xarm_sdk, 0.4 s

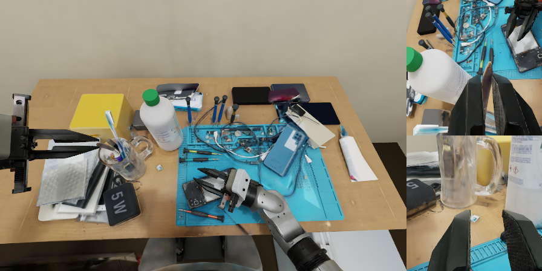R 200 -1 94, 42 91 -1, 91 -42 -1, 20. L 207 160 269, 24 -81 -53, -94 -7 -33, 6. Camera 100 1 501, 46 -3 -89, -3 -100 2
right.set_servo_cartesian([199.8, -0.7, 94.2, -140.9, -89.0, 26.3])
right.set_gripper_position(202)
left.set_servo_cartesian([207.3, 160.1, 269.5, -148.2, -51.2, -111.7])
left.set_gripper_position(58)

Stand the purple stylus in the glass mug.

right.set_servo_cartesian([199.7, -0.6, 94.5, -143.7, -89.0, 29.2])
right.set_gripper_position(210)
left.set_servo_cartesian([225.4, 177.5, 275.3, -159.1, -63.5, -86.9])
left.set_gripper_position(0)
